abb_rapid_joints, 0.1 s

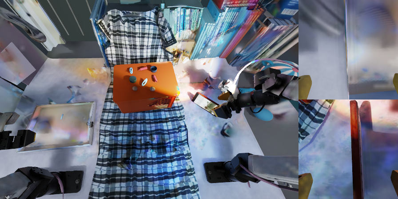R joints -21 87 50 -49 -35 -64, 270 -345 75, 26 51 -82, 72 -67 -19, 94. L joints 54 80 42 -46 12 51, 161 503 47, 22 -4 -97, 3 -100 4, 94. Camera 48 -1 561, 47 -5 -88, -5 -100 3
T_ROB_R: MoveAbsJ [-21.3,87.4,49.9,-48.7,-34.9,-64.2], vmax, fine, tool0;
T_ROB_R: g_MoveTo 94.4;
T_ROB_L: MoveAbsJ [53.9,79.7,41.9,-46.4,11.6,51.4], vmax, fine, tool0;
T_ROB_L: g_MoveTo 94.4;

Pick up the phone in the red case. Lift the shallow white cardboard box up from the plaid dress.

T_ROB_R: MoveAbsJ [-17.7,89.1,47.0,-38.4,-33.5,-58.2], vmax, fine, tool0;
T_ROB_L: MoveAbsJ [51.9,84.0,39.6,-38.0,11.3,49.2], vmax, fine, tool0;
